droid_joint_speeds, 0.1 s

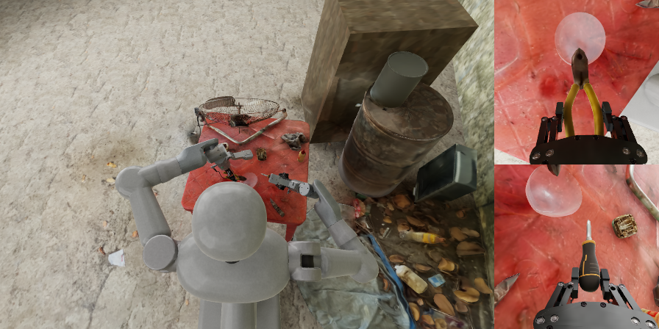R joints 10 56 -26 -110 2 22 39, 456 -188 126, 55 51 -67, 83 -28 47, 26. L joints -95 28 102 -90 -81 66 -15, 445 43 178, 10 -23 -97, -91 -40 0, 48. Camera -140 -50 1324, 49 2 -87, 3 -100 0

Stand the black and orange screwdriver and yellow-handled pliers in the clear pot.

[0.64, -0.03, -0.35, 0.16, -0.37, -0.26, 0.59, 1.00, 0.10, -0.17, 0.04, 0.16, 0.02, -0.06, 0.02, 0.94]
